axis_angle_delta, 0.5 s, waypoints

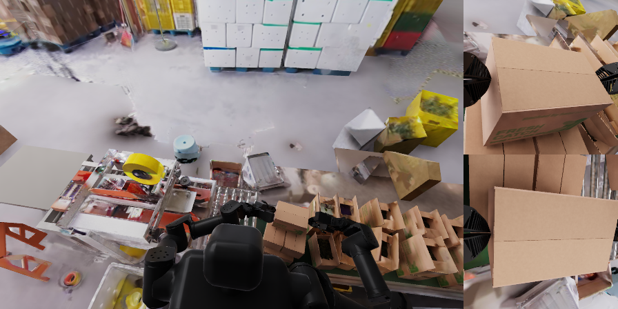R 380 -414 348, 33 42 -84, 94 -23 26, 0. L 436 -207 350, 33 -71 -62, -77 17 -61, 0. Camera -78 -1 1472, 63 4 -78, 8 -100 1

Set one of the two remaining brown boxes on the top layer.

right position: 0.0 -0.2 0.0; rotation: 0.58 -0.46 0.67 1.0
left position: -0.3 0.5 -0.3; rotation: 0.57 0.16 -0.81 0.4
